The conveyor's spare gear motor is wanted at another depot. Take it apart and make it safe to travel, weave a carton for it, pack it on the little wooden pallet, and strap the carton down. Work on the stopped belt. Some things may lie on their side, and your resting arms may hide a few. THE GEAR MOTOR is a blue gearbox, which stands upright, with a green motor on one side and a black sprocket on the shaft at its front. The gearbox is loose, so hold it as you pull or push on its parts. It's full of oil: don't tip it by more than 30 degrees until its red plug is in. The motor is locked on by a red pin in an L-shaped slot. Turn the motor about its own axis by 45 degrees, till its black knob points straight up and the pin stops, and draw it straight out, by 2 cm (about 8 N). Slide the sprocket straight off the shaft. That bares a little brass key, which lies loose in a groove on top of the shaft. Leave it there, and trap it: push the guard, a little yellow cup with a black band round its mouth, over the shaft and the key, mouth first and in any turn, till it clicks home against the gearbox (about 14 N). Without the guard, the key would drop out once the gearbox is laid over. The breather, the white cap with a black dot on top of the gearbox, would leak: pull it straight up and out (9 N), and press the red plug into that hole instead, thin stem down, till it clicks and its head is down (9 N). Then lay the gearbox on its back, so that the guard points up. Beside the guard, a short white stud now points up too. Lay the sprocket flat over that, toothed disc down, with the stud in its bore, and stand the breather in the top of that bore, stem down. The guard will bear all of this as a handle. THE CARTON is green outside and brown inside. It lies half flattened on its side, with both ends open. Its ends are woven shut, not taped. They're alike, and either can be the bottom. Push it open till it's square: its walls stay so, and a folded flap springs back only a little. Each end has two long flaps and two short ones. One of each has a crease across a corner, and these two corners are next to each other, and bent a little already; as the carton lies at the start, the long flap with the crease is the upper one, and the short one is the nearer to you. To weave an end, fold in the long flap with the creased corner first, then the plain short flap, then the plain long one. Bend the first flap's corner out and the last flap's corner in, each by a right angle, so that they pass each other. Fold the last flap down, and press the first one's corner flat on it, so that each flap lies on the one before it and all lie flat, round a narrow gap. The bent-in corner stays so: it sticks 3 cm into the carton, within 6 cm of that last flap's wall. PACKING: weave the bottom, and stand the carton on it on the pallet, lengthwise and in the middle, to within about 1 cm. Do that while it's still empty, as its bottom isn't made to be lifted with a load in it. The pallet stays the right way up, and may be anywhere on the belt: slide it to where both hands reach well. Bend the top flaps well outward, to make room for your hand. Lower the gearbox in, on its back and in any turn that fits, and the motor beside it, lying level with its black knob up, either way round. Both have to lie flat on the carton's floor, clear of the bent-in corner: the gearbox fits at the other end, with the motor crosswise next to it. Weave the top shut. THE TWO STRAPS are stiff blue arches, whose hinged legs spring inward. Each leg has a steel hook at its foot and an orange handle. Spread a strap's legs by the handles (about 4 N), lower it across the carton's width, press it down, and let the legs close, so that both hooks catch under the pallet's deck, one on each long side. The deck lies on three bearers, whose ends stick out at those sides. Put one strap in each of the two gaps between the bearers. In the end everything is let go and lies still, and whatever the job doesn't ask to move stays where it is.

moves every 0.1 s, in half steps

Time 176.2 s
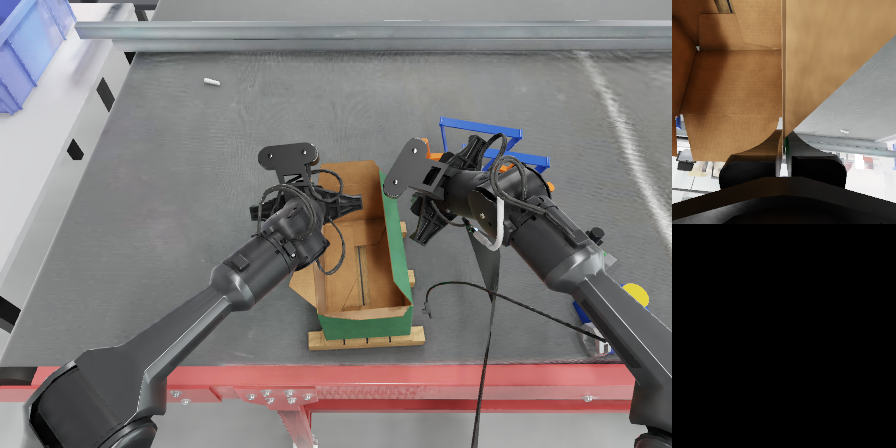C555 R535633359482572567449552431026 L491642361505563577401514495003

R477496488498498498474 L506494498508502434498
R451494477496498496474 L506498500506502432498
R432490465492498493488 L504502502504502434498
R426490461493500491500 L504504502502502436498
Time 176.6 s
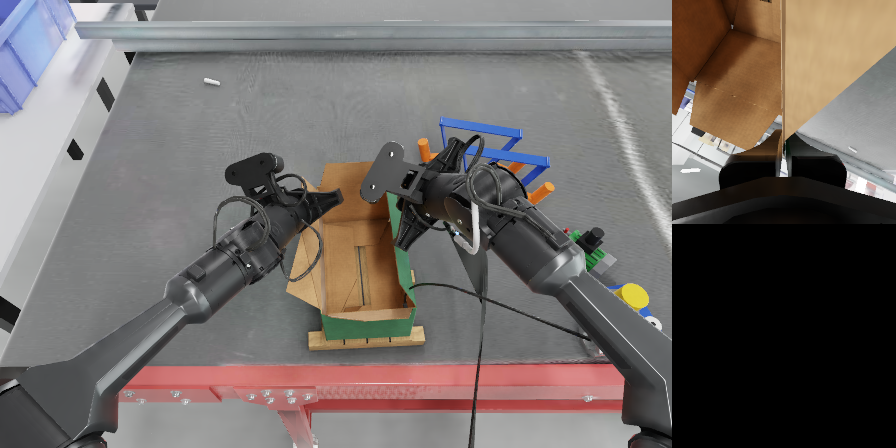C555 R526631355482574565452551429000 L488643361523556580411545495003

R436518464493500489500 L502506502502502436498
R446546468493500488500 L502508500504502434498
R462572471493500488500 L502508500502502434498
R474588470491500485500 L502508500502502432498
